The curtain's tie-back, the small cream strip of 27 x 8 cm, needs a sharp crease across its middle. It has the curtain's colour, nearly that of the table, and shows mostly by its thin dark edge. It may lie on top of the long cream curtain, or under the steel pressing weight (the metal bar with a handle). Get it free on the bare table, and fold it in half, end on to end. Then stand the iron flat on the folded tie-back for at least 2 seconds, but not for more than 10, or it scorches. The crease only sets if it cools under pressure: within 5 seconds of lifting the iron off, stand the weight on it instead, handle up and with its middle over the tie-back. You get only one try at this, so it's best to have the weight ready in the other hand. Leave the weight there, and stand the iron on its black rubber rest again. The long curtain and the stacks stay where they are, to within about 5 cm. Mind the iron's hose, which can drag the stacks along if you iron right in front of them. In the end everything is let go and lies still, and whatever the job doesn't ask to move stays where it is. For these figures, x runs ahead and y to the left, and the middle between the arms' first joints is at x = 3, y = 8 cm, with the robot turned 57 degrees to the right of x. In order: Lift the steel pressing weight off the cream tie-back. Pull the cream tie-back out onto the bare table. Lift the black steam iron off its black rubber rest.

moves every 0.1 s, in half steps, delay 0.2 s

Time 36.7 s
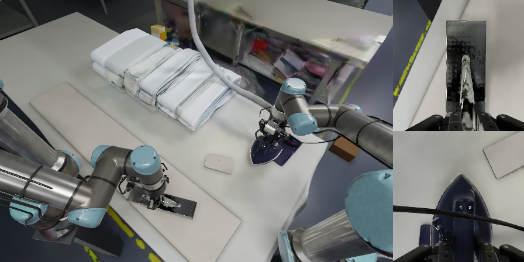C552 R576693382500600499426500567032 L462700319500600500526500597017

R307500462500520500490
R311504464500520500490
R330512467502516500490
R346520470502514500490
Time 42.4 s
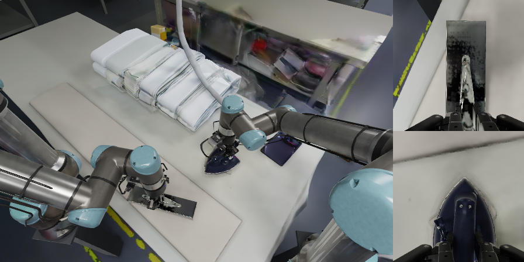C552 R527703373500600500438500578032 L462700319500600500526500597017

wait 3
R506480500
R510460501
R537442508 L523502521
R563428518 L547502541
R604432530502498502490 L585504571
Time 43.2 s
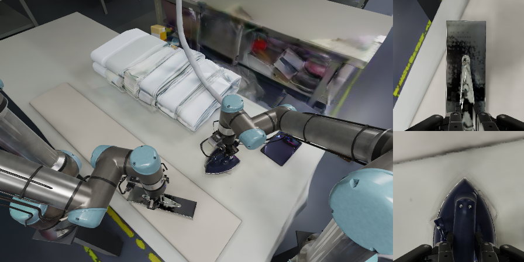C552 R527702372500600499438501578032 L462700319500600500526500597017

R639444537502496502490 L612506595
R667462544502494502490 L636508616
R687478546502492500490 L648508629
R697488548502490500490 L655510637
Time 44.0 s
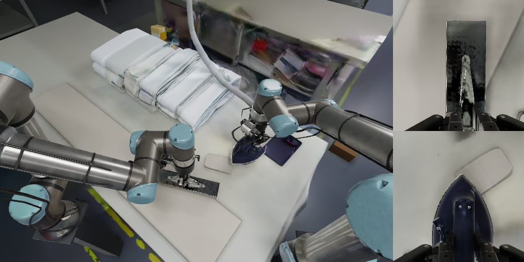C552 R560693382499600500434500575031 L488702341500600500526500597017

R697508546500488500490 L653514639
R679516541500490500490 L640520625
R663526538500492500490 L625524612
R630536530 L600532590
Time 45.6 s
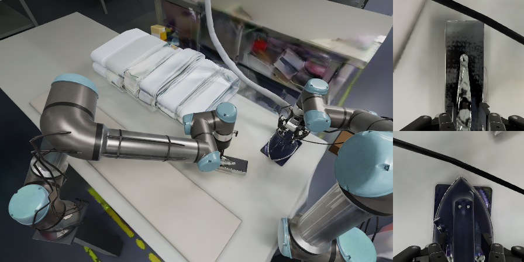C552 R605703393499600500427499569055 L523712372500600500526500597044

L498504500
L498504500
hold
hold
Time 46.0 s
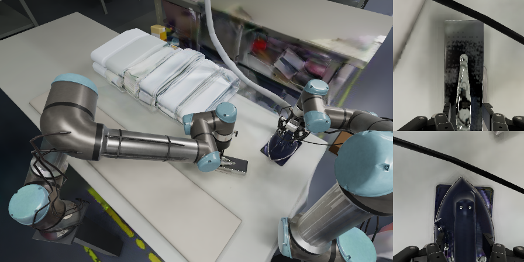C552 R605703393499600500428499569056 L523712372501600500526500597048

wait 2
R500470502 L500470500
R500442502 L500440500
R500402502 L484398501
R500372502 L472362500
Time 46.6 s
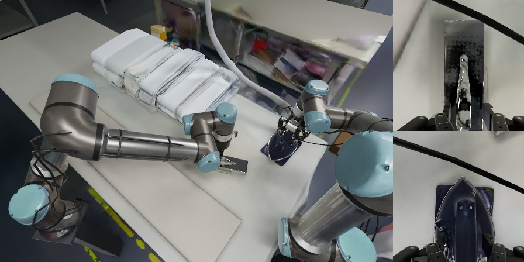C552 R605703393499600500428499569056 L523712372500600500526500597048

R500352500 L450346499
R500342500 L432338500
R500356500 L420352499
R500372500 L414370499
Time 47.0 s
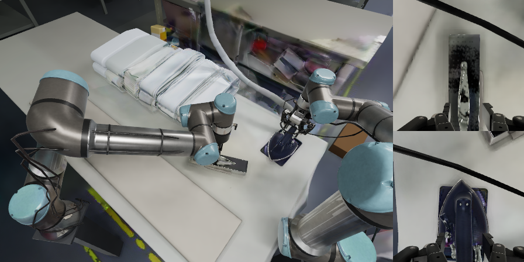C552 R606689393499600500428499569056 L520699372500600500526500597048

R500408500 L432408498
R500440500 L452440499
R500466500 L472466500
R500484500 L486480499
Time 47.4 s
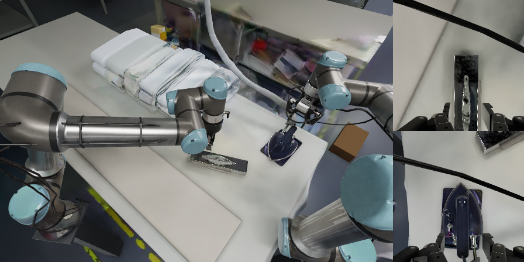C552 R605674393499600500428499569056 L511683372500600500526500597048

R500492500 L494488500
L498492500
L498494500
hold
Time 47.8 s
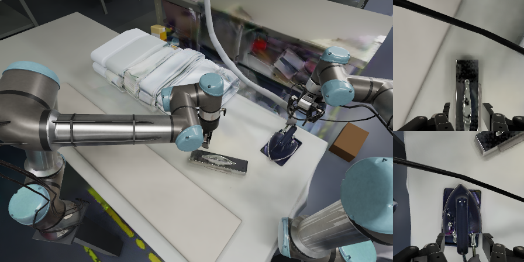C552 R605671393499600500428499569056 L508680372500600500526500597048

hold
hold
hold
hold
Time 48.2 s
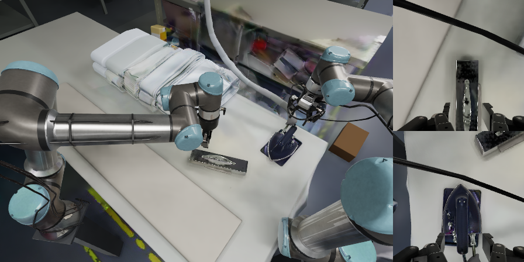C552 R605670393499600500428499569056 L508680372500600500526500597048

hold
hold
hold
hold
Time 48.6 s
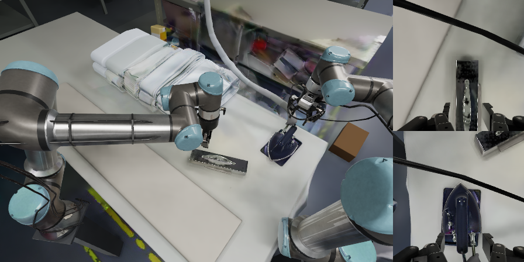C552 R606670393499600501428499569056 L508679372500600500526500597048

hold
hold
hold
hold
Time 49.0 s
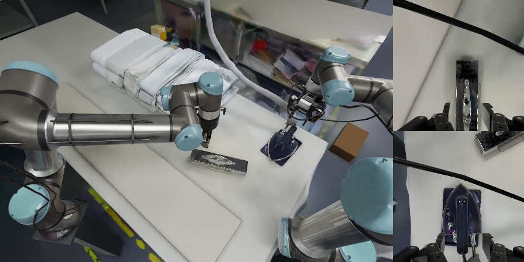C552 R605671393499600500428499569056 L508679372500600500526500597048

hold
hold
hold
hold
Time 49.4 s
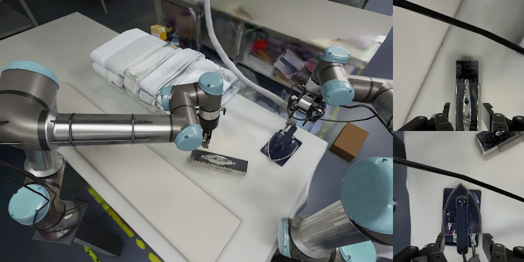C552 R605671393499600500428499569056 L508680372500600500526500597048

done
